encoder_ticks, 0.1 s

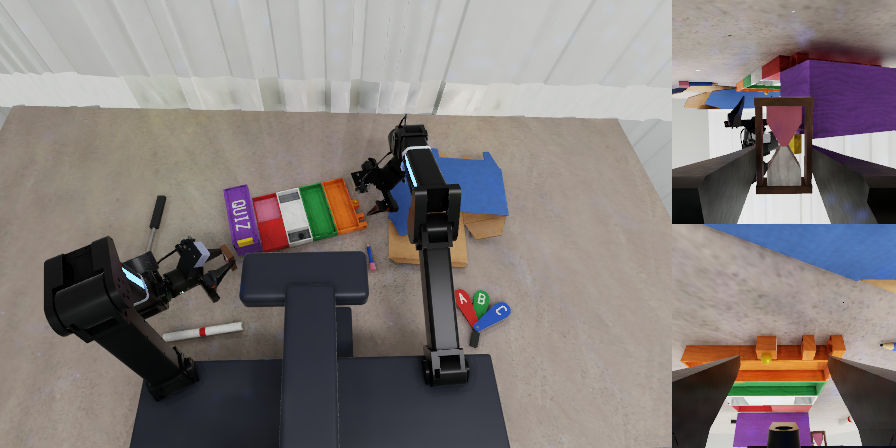R joints 2 158 139 -79 -32 -105, 481 -137 42, -14 51 -85, -97 -26 1, 77. L joints 24 104 20 30 69 53, 293 212 95, 60 -74 -29, 78 63 2, 39. Camera -97 -32 945, 49 -2 -87, -2 -100 1
2073,3846,3628,1147,1684,859,77,2324,3227,2278,2384,2833,2650,39

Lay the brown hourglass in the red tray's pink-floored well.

2073,3846,3628,1147,1684,859,78,2273,2989,2333,2131,2664,2507,0
